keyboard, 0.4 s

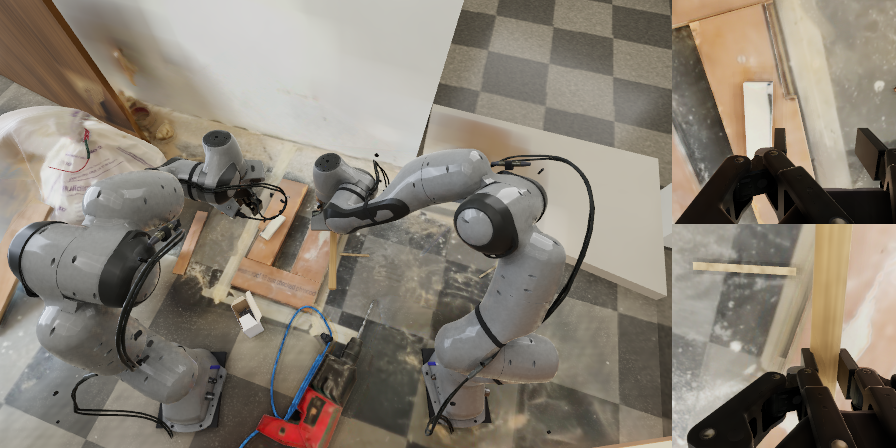R -11 1114 566, 3 100 -4, -100 3 2, 23. L -290 1046 600, 1 100 0, -83 1 55, 59. Camera 1192, 0 89 46, 100 0 0

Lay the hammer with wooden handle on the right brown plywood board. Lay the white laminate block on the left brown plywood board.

R> a1 f12 w1 x23 L> x1
